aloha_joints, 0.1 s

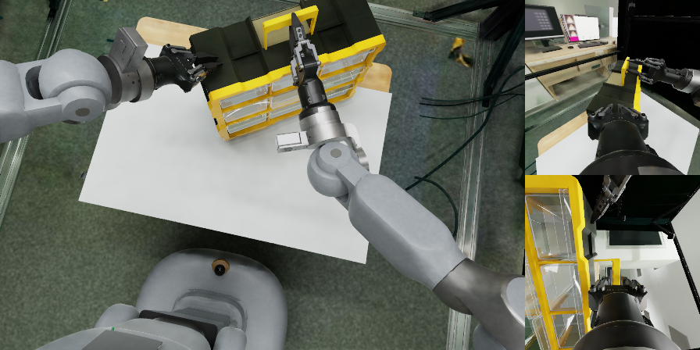R joints -11 42 -61 94 -16 -23 29, 656 -102 374, 90 43 5, -4 -4 100, 35. L joints -9 -38 67 -105 -89 24 -17, 578 36 320, 59 -51 -63, -66 -75 0, 16. Camera 239 -124 1014, 18 3 -98, 20 -98 1
[-0.149, -0.659, 1.164, -1.837, -1.547, 0.420, -0.305, 0.15, -0.197, 0.734, -1.067, 1.638, -0.276, -0.403, 0.511, 0.34]

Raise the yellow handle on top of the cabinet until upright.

[-0.163, -0.651, 1.159, -1.850, -1.563, 0.439, -0.320, 0.49, -0.209, 0.702, -1.070, 1.672, -0.280, -0.407, 0.524, 0.58]
